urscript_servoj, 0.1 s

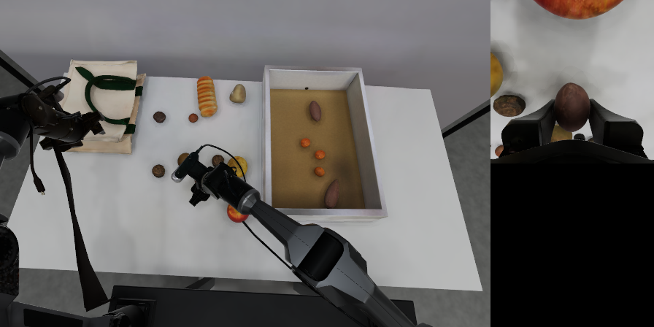R joints 47 157 -131 6 48 -9, 354 184 37, 20 32 -92, -84 54 0, 38. L joints 19 112 -87 3 51 -17, 424 469 188, 28 11 -95, -58 81 -8, 56. Camera 160 47 758, 35 2 -94, 6 -100 0
servoj([0.8264, 2.7336, -2.2905, 0.0960, 0.8437, -0.1490]) # right
rq_move(157) # right
servoj([0.3344, 1.9508, -1.5198, 0.0517, 0.8865, -0.3012]) # left
rq_move(111) # left

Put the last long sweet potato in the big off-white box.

servoj([0.6963, 2.5354, -2.1870, 0.1457, 0.8852, -0.2817]) # right
rq_move(171) # right
rq_move(109) # left
